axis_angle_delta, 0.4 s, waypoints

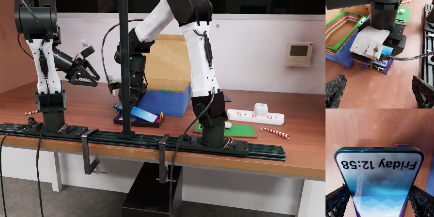R 188 54 51, 0 16 -99, 100 -3 -1, 76. L 149 170 156, 27 -80 -54, -95 -31 -1, 87. Camera -749 -257 367, 93 19 -31, 20 -98 1

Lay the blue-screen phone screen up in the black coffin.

right position: 0.1 -0.6 -0.1; rotation: -0.78 -0.62 -0.01 1.2; gripper: 3.4
left position: 0.0 0.0 0.0; gripper: 8.8
